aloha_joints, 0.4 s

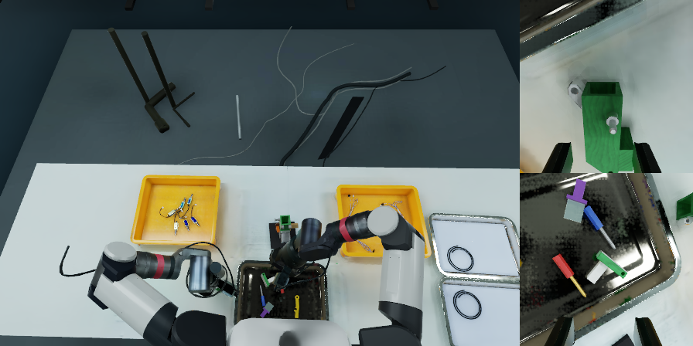R joints -109 -40 114 -104 81 -27 10, 242 13 118, -19 36 -91, 41 88 26, 43. L joints -75 78 -103 -126 46 50 119, 197 261 67, 0 0 -100, -90 43 0, 45. Camera 30 56 1309, 45 3 -89, 3 -100 -2
[-1.307, 1.370, -1.793, -2.204, 0.808, 0.877, 2.081, 0.99, -1.897, -0.706, 1.982, -1.816, 1.415, -0.478, 0.183, 0.96]

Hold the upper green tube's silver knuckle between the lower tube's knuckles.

[-1.184, 1.296, -1.719, -2.085, 0.775, 0.859, 2.116, 1.00, -1.897, -0.706, 1.982, -1.816, 1.415, -0.478, 0.183, 0.97]
